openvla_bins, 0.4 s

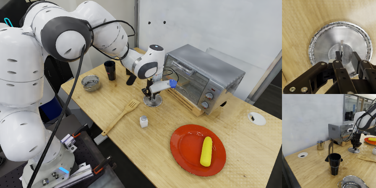R 68 22 962, -1 70 72, -93 27 -27, 24. Camera 732, 0 -70 -71

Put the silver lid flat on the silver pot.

129 128 128 127 128 127 0
